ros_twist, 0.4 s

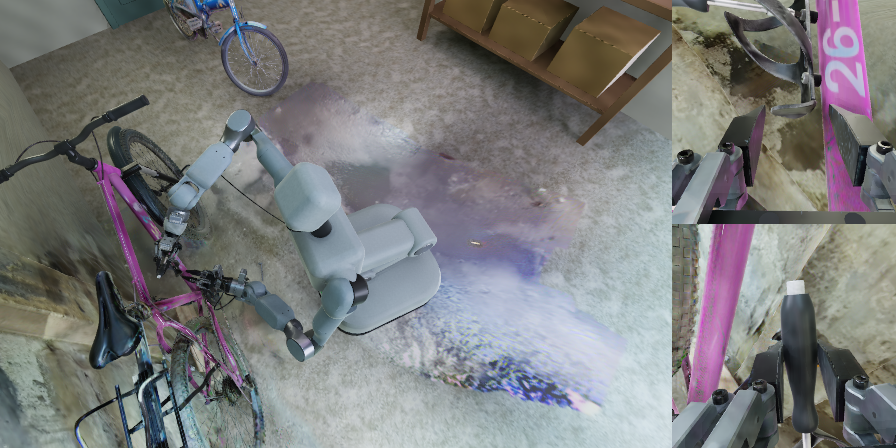R 581 -184 591, 63 59 -50, 77 -43 47, 23. L 546 -210 436, 78 -53 34, -25 -75 -61, 42. Camera 146 437 1700, -20 -42 -89, -91 42 0

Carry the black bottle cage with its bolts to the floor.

right_twist: {linear: {x: 0.001, y: 0.001, z: 0.001}, angular: {x: 0.02, y: 0.47, z: 0.40}}
right_gripper: {position: 0.000}
left_twist: {linear: {x: 0.037, y: -0.021, z: 0.013}, angular: {x: 0.00, y: 0.00, z: 0.00}}
left_gripper: {position: 0.042}
